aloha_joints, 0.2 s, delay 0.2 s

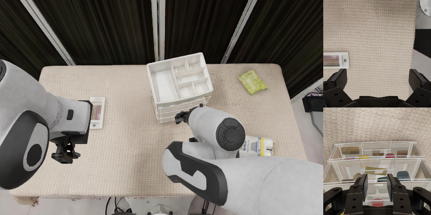R joints -20 1 46 -157 25 190 120, 474 -75 150, 49 17 -86, -27 96 4, 28. L joints 0 -41 1 -154 -1 113 44, 332 249 302, 0 -2 -100, -100 -2 0, 85. Camera 196 15 854, 39 1 -92, 2 -100 0
[-0.005, -0.709, 0.016, -2.680, -0.012, 1.972, 0.777, 1.00, -0.348, 0.020, 0.803, -2.749, 0.436, 3.316, 2.102, 0.33]

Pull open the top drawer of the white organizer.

[-0.005, -0.709, 0.016, -2.680, -0.012, 1.972, 0.777, 1.00, 0.427, 0.098, 0.083, -2.652, 0.694, 3.319, 1.879, 0.33]
